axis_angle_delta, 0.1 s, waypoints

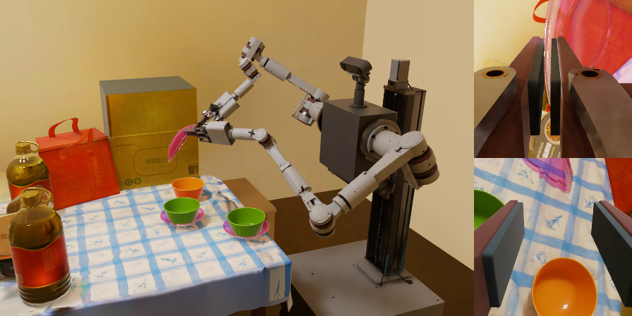R 641 -243 369, 75 -9 -66, 20 -91 36, 39. L 718 -114 406, 63 -77 -12, -41 -20 -89, 3. Base. Camera 1087 1511 905, -31 -89 -34, -94 33 0

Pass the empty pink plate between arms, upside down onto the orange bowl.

right position: 0.1 0.1 0.3; rotation: 0.05 -0.33 -0.94 0.5; gripper: 4.0
left position: 0.0 -0.1 0.0; rotation: 0.79 0.41 -0.45 0.1; gripper: 0.0
base: 0.0 0.0 0.0
